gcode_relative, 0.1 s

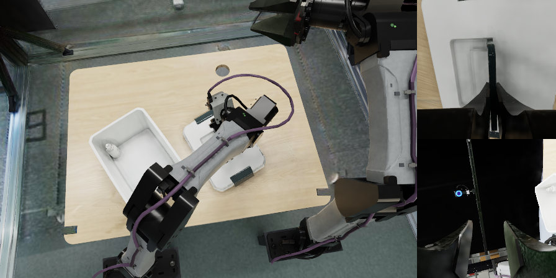R 412 -112 446, 52 83 -21, -14 -16 -98, 42. L 310 -53 70, 45 21 -87, 35 -94 -5, 7. Camera 50 35 826, 34 -5 -94, -15 -99 0

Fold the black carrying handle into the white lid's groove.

T2 G91 G1 X0.3 Y-1.8 Z-0.8 A-3.2 B-1.0 C0.0 S0.0
